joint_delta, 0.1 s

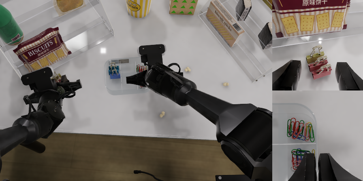R joints 41 114 -76 -26 34 58, 363 -32 44, 42 4 -91, 11 -99 1, 2. L joints -25 94 -31 -66 -26 28, 329 260 60, 73 19 -66, 32 -94 8, 41. Camera 7 6 850, 36 1 -93, 4 -100 0

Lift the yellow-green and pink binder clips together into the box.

R500500500500500500498 L608453485625686570501
